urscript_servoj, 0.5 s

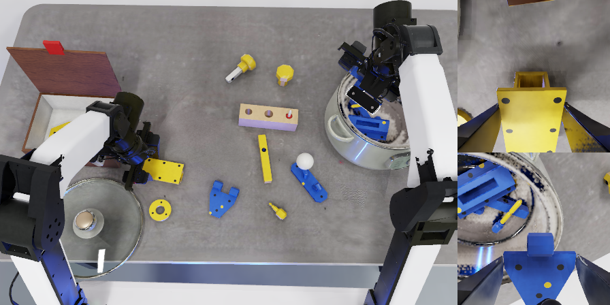R joints 4 119 125 -71 5 -140, 491 -295 205, 38 -8 -92, 58 79 17, 64. L joints -12 112 75 -51 15 -92, 342 183 27, -4 -26 -97, 98 -17 0, 52. Camera 2 1 882, 41 0 -91, 1 -100 1
servoj([0.0692, 2.0701, 2.1810, -1.2361, 0.0940, -2.4509]) # right
rq_move(70) # right
servoj([-0.2109, 1.9510, 1.3172, -0.8867, 0.2565, -1.6141]) # left
rq_move(105) # left

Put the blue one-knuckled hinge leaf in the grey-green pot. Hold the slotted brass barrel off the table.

servoj([-0.0255, 2.1247, 2.1428, -1.1813, 0.1023, -2.5238]) # right
rq_move(188) # right
rq_move(224) # left
